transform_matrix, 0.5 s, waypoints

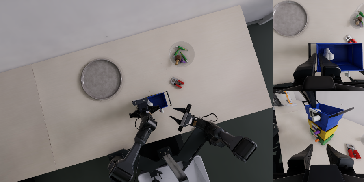R 200 -99 112, 54 68 -50, 79 -62 0, 45. L 293 69 184, 35 0 -94, 1 -100 0, 11. Camera 339 94 1481, 4 -1 -100, -28 -96 0
right matrix: 0.305 0.785 0.539 0.200 0.391 -0.619 0.681 -0.099 0.868 0.003 -0.496 0.112; gripper: 0.045
left matrix: 0.935 0.014 0.354 0.293 0.013 -1.000 0.003 0.069 0.354 0.002 -0.935 0.184; gripper: 0.011

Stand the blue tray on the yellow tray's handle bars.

right matrix: 0.306 0.786 0.538 0.200 0.392 -0.619 0.681 -0.099 0.867 0.003 -0.498 0.112
left matrix: 0.920 -0.052 0.387 0.297 -0.010 -0.994 -0.110 0.102 0.391 0.097 -0.915 0.252; gripper: 0.050
